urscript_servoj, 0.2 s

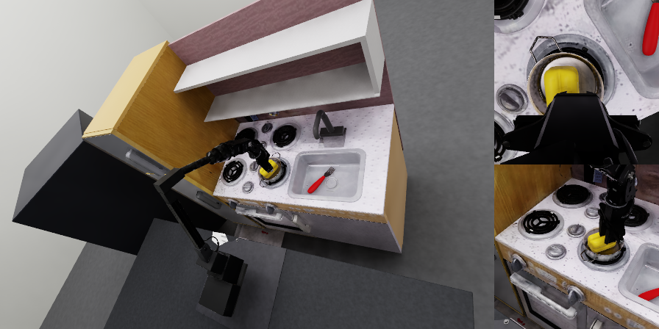R joints -5 25 14 10 49 23, 351 -11 72, 4 10 -99, -57 -82 -10, 21. Camera -1 -503 731, 38 61 -69, 30 -79 -54
servoj([-0.0836, 0.4333, 0.2408, 0.1791, 0.8545, 0.4047])
rq_move(158)

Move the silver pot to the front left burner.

servoj([-0.1258, 0.4134, 0.2870, 0.1942, 0.8220, 0.3047])
rq_move(156)
